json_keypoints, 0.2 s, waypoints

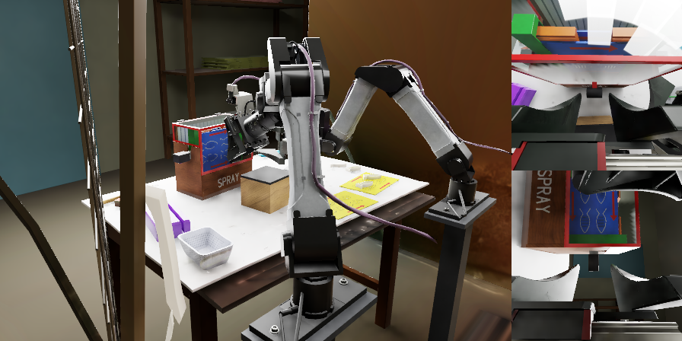R 542 -103 123, 56 83 1, -1 0 100, 66. L 478 30 121, 85 5 -52, 6 -100 1, 57. Camera -345 777 427, 68 -67 -31, -71 -71 -1
{"right": {"points": [474.4, -202.2, 121.3, 542.3, -102.8, 79.5, 541.1, -103.0, 165.5]}, "left": {"points": [375.4, 24.7, 183.4, 480.1, -8.1, 121.4, 475.3, 69.0, 120.5]}}

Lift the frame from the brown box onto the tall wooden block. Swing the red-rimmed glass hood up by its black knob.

{"right": {"points": [481.6, -196.8, 120.0, 550.6, -98.6, 77.7, 550.1, -98.3, 162.5]}, "left": {"points": [383.5, 25.0, 176.4, 486.6, -9.6, 113.0, 484.0, 66.2, 112.7]}}
